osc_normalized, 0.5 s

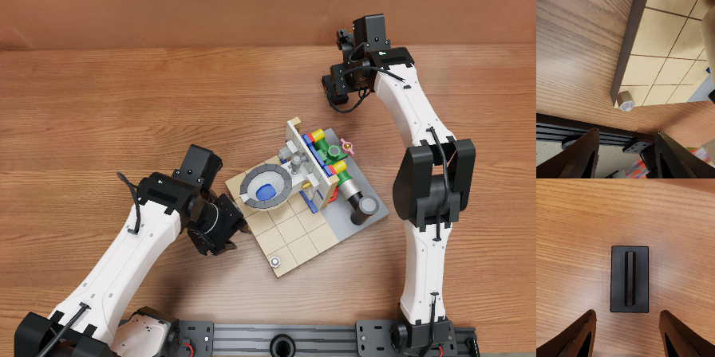R 581 -153 103, 48 12 -87, 24 -97 0, 49. L 188 90 138, -11 -48 -87, 65 -69 31, 41. Camera 25 33 888, 36 0 -93, 0 -100 0

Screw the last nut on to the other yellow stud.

[-0.002, 0.004, -0.003, 0.001, 0.008, -0.006, -0.02, -0.096, -0.072, -0.152, -0.074, 0.336, 0.317, 0.10]
